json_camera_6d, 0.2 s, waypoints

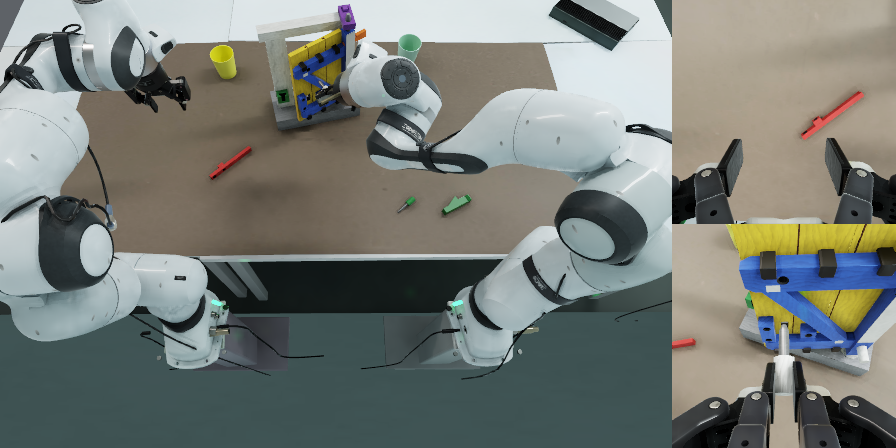R -18 -332 981, -39 -25 89, 84 -50 22, 15. L -425 -299 1003, -1 30 95, 100 -8 4, 69. Camera 1034, 0 -40 -92
{"right": {"position": [-0.018, -0.332, 0.981], "rotation": [-0.389, -0.831, -0.398, 0.837, -0.499, 0.225], "gripper": 0.015}, "left": {"position": [-0.425, -0.299, 1.003], "rotation": [-0.086, -0.951, 0.298, 0.996, -0.079, 0.036], "gripper": 0.069}}

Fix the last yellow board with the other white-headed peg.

{"right": {"position": [-0.031, -0.351, 0.993], "rotation": [-0.402, -0.820, -0.408, 0.827, -0.516, 0.223], "gripper": 0.000}, "left": {"position": [-0.425, -0.299, 1.003], "rotation": [-0.086, -0.951, 0.298, 0.996, -0.078, 0.036], "gripper": 0.069}}
